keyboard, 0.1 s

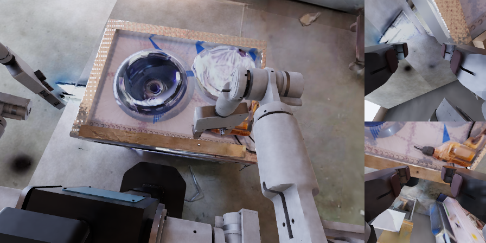R 115 825 192, 0 100 -1, 100 0 7, 99. L -610 895 385, -1 100 -7, 63 -5 -78, 102. Base. Camera 1005, 0 96 28, 100 0 0

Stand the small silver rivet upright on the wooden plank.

R> d2 r3 w3 z2
